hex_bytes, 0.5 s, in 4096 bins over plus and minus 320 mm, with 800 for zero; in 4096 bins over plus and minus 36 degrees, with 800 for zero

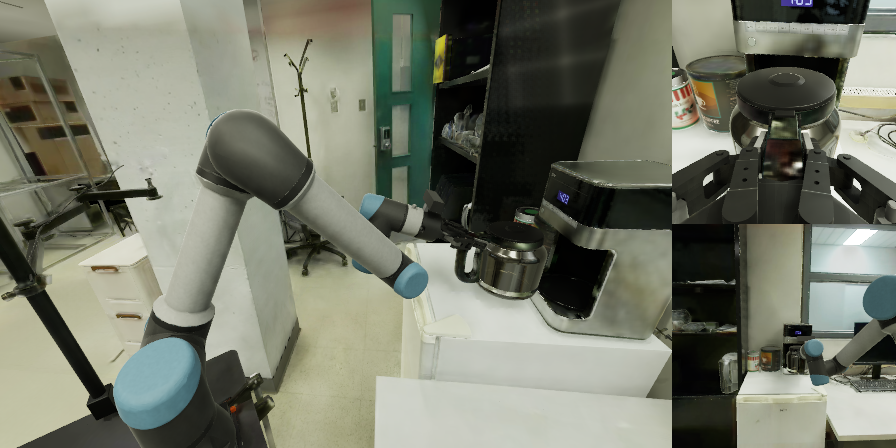R 327 334 610, 93 34 -11, -12 0 -99, 29. Camera 527, -3 39 92, 100 8 0

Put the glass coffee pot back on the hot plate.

82380886C800800800FE9
